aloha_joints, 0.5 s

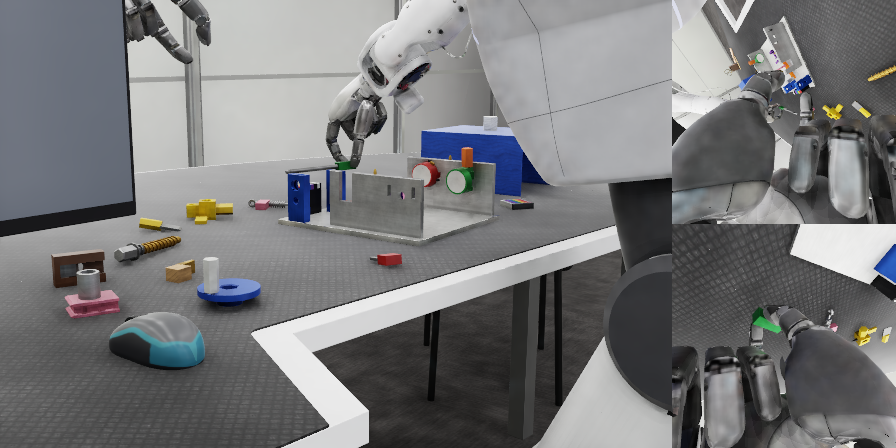R joints 107 -13 -61 62 -37 -4 -22, 594 -173 63, -3 -1 -100, -95 33 3, 12, tips -47 -86 192, -46 -107 193, -28 -79 94, -8 -80 88, 11 -86 81. L joints 157 -55 -85 90 -47 26 19, 413 305 264, -43 -50 -75, 87 0 -49, 29, tips -50 80 190, -48 119 191, -26 85 90, -5 87 85, 13 92 75. Camera -397 926 251, 67 -72 -20, -73 -68 0
[2.733, -0.956, -1.492, 1.574, -0.822, 0.458, 0.335, 0.31, -0.050, 0.080, 0.190, -0.048, 0.119, 0.191, -0.026, 0.085, 0.090, -0.005, 0.087, 0.085, 0.013, 0.092, 0.075, 1.863, -0.235, -1.058, 1.078, -0.643, -0.078, -0.381, 0.13, -0.047, -0.086, 0.192, -0.046, -0.107, 0.193, -0.028, -0.079, 0.094, -0.008, -0.080, 0.088, 0.011, -0.086, 0.081]

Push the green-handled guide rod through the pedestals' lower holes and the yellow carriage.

[2.733, -0.956, -1.492, 1.574, -0.822, 0.458, 0.335, 0.33, -0.050, 0.080, 0.190, -0.048, 0.118, 0.191, -0.026, 0.085, 0.090, -0.005, 0.087, 0.085, 0.013, 0.092, 0.075, 1.814, -0.311, -0.925, 0.925, -0.919, 0.325, 0.003, 0.00, -0.048, -0.086, 0.193, -0.046, -0.106, 0.193, -0.028, -0.079, 0.094, -0.008, -0.080, 0.088, 0.011, -0.086, 0.081]
